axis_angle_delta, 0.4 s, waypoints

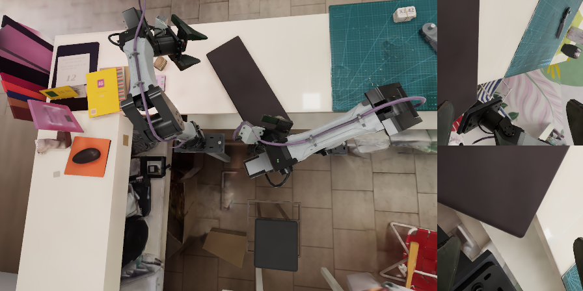R 38 -60 86, 67 22 -71, 73 -37 58, 87. L 293 192 192, 45 -66 -60, 41 -44 80, 87. Camera -123 5 856, 13 16 -98, 3 -99 -16

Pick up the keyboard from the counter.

right position: -1.2 0.2 0.0; rotation: -0.51 -0.84 0.19 21.9
left position: -0.7 -0.8 0.4; rotation: -0.93 -0.20 -0.30 4.4; gripper: 8.7
